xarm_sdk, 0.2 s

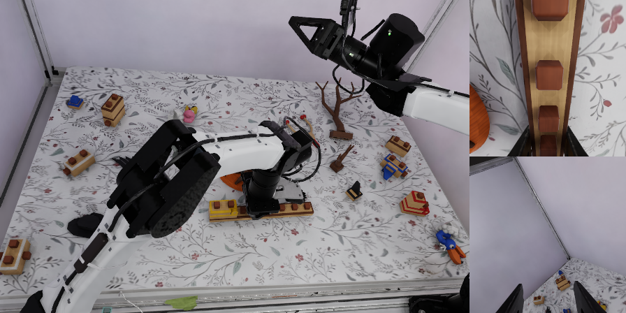R 479 -27 381, 51 85 14, 78 -38 -50, 53. L 252 16 27, 0 -4 -100, -100 -4 1, 31. Camera -122 206 699, 62 -18 -77, -10 -98 15
right.set_servo_cartesian([479.3, -27.0, 380.7, -74.0, -58.8, -44.7])
right.set_gripper_position(469)
left.set_servo_cartesian([252.0, 16.1, 27.3, 179.6, -2.4, -87.5])
left.set_gripper_position(278)

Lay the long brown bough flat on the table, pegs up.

right.set_gripper_position(476)
left.set_servo_cartesian([249.2, 24.2, 15.2, 180.3, 0.1, -88.5])
left.set_gripper_position(163)
